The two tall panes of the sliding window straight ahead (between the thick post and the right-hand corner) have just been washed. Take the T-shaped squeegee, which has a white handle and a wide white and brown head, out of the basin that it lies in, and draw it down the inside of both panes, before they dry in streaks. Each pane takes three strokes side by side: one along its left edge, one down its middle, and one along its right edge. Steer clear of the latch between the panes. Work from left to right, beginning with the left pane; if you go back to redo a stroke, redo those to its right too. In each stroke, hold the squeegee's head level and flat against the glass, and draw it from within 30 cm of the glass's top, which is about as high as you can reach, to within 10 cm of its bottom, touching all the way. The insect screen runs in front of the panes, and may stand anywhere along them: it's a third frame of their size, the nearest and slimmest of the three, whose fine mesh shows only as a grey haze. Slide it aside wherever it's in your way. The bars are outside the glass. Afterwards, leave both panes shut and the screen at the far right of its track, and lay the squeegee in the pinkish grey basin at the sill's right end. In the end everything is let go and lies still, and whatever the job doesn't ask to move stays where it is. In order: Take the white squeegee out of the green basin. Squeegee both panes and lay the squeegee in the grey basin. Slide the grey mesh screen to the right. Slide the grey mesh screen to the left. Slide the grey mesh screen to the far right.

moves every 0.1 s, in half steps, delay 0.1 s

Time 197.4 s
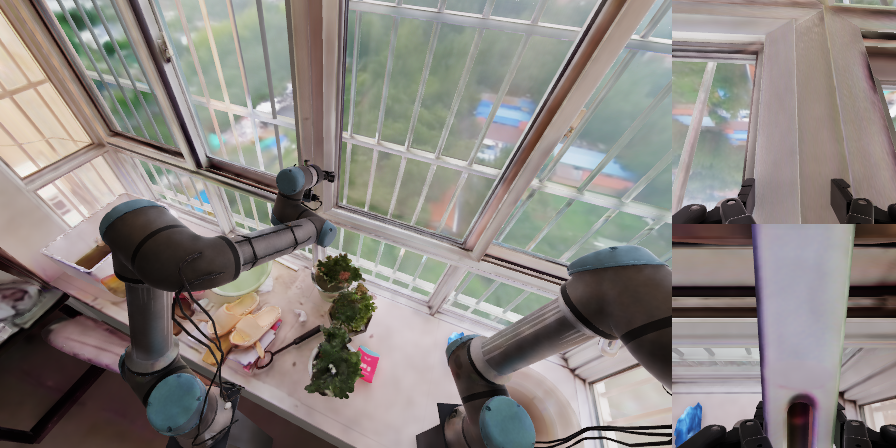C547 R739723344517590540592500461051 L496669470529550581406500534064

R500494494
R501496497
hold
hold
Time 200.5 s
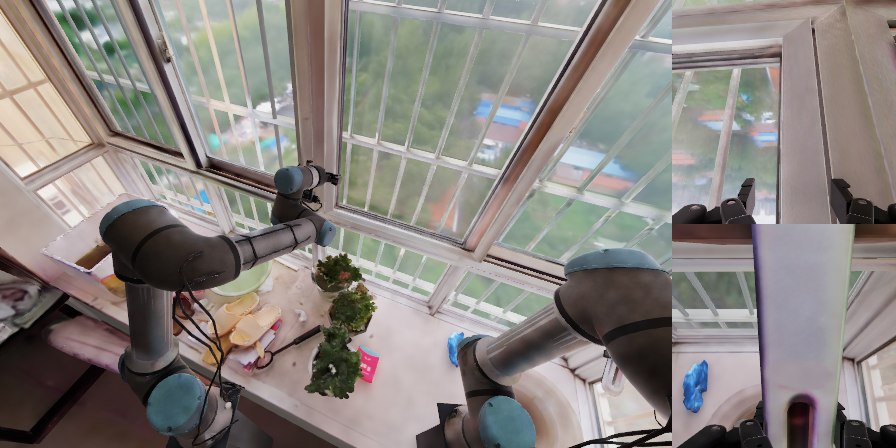C547 R727729318514593534592500461051 L505669466540551576412500547064

R484530478493500504490 L548500480500502500500
R484532478493500504490 L550500479
R485532480493500504490 L550500479
R488526483494500502490 L541500484
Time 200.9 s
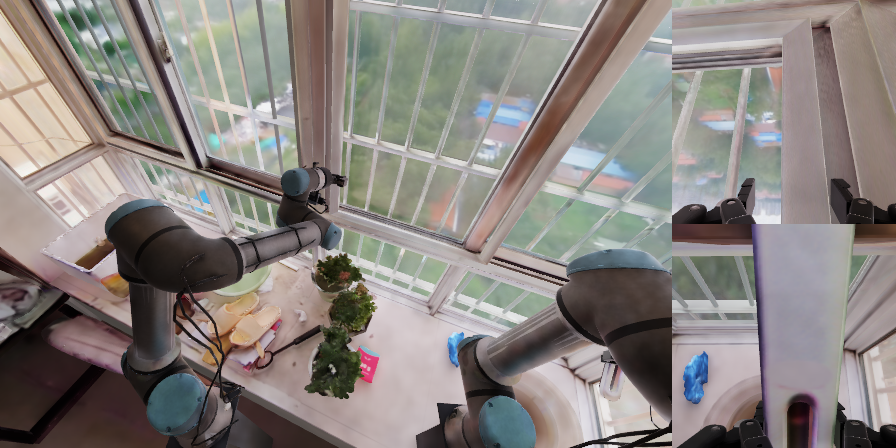C547 R726732315513594531592501461051 L510669464541551576412500547064

R487528485493500504490 L541500484500504500500
R487532485493500504490 L541500484500506500500
R487536485491500505490 L545500483500508500500
R484538484491500505490 L547502482500508500500
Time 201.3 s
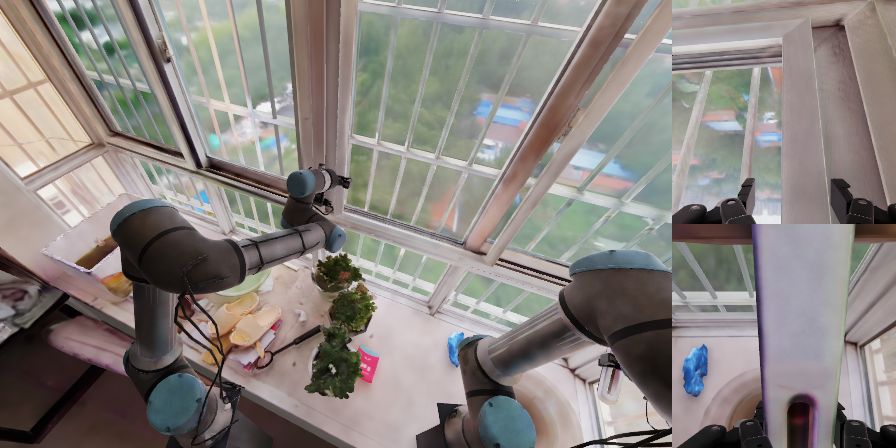C547 R725735313512595529592501460051 L514669462542550576412500548064

R485540486491500505490 L551502481500508500500
R485540486491500505490 L550502479500508500500
R485540486491500505490 L550502479500508500500
R483540487491500505490 L550502479500510500500
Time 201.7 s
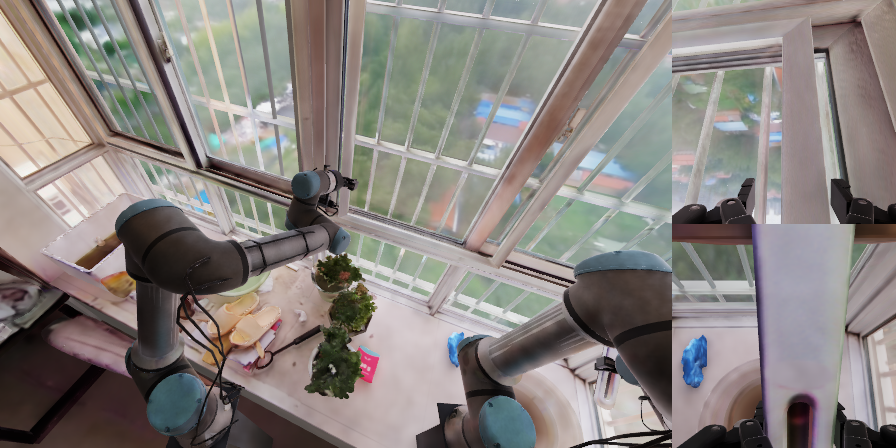C547 R723740312510596525592501460051 L520669460544550574414500551064

R485534488493500504490 L541502484500508500500
R485534488491500505490 L541502484500506500500
R485534488491500505490 L543500484500506500500
R485536488491500505490 L544500481
